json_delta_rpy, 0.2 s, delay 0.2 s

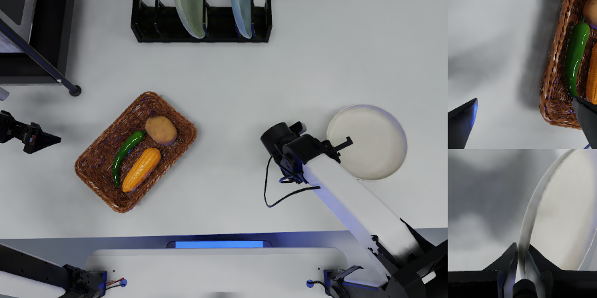R 301 -279 92, 26 -66 -70, 28 -64 71, 5. L 344 390 132, 10 -47 -88, -37 -84 40, 89. Camera 154 -20 767, 24 0 -97, -1 -100 0

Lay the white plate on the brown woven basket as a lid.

{"right": {"position": {"x": -1.6, "y": 18.5, "z": 3.3}, "rotation": {"roll": 0.1, "pitch": 0.0, "yaw": 4.5}, "grip": 0.00}, "left": {"grip": 1.00}}
